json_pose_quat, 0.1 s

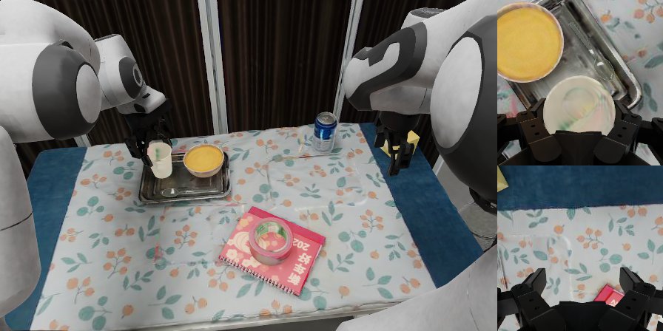R 456 -347 208, 0 0 -100, -100 -4 0, 85. L 623 207 94, -16 -20 -97, -83 55 3, 73. Camera -125 -39 804, 70 0 -72, -3 -100 -3
{"right": {"position": [0.456, -0.347, 0.208], "rotation": [0.000, 0.722, -0.692, -0.002], "gripper": 0.085}, "left": {"position": [0.623, 0.207, 0.094], "rotation": [0.118, 0.472, -0.872, 0.049], "gripper": 0.073}}

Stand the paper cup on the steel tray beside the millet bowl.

{"left": {"position": [0.634, 0.202, 0.074], "rotation": [0.114, 0.480, -0.868, 0.062]}}
